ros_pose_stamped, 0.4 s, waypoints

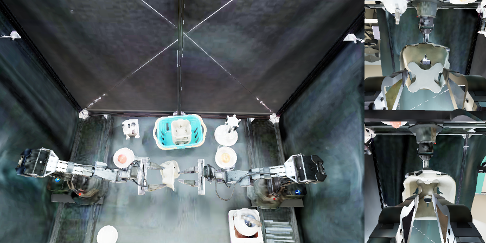R 1 -13 254, 1 100 -2, -100 1 -1, 23. L -4 58 258, -1 -100 3, 100 -1 -1, 58. Camera -223 -3 1254, 44 -1 -90, 2 -100 2
right_pose: {position: {x: 0.0010, y: -0.0125, z: 0.2542}, orientation: {x: -0.506, y: 0.504, z: 0.492, w: 0.498}}
right_gripper: {position: 0.0232}
left_pose: {position: {x: -0.0045, y: 0.0577, z: 0.2584}, orientation: {x: 0.490, y: 0.495, z: -0.513, w: 0.503}}
left_gripper: {position: 0.0584}

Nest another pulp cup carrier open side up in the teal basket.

right_pose: {position: {x: -0.0003, y: 0.0321, z: 0.2472}, orientation: {x: -0.506, y: 0.506, z: 0.495, w: 0.493}}
right_gripper: {position: 0.0225}
left_pose: {position: {x: -0.0017, y: 0.0584, z: 0.2459}, orientation: {x: 0.497, y: 0.500, z: -0.503, w: 0.499}}
left_gripper: {position: 0.0215}
